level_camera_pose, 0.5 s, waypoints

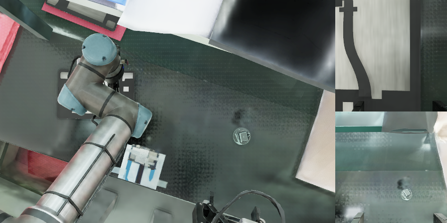R 126 702 -153, 14 88 46, 95 1 -32, 88. L -166 1112 150, -1 100 -9, 2 9 100, 88. Camera 1129, 0 100 4, 100 0 0
R532675212514588546595501468088 L458778288499600491502509600088

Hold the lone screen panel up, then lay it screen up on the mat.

L459781284500600490502510600088
